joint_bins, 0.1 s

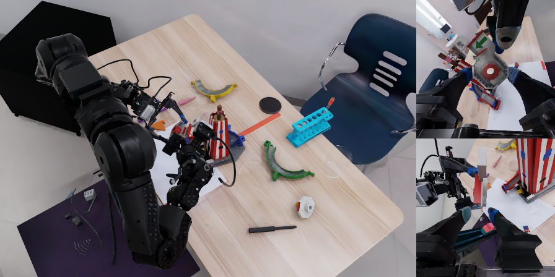R joints -12 43 -20 118 71 11 -50, 182 -25 201, 19 82 -54, 54 -55 -63, 34. L joints 8 -45 36 103 16 -19 -24, 205 11 189, 36 -90 -26, -83 -18 -53, 65. Camera -98 -572 1094, 33 47 -82, 83 -56 1

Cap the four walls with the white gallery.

117 138 140 132 134 134 134 95 128 128 128 128 128 128 128 65
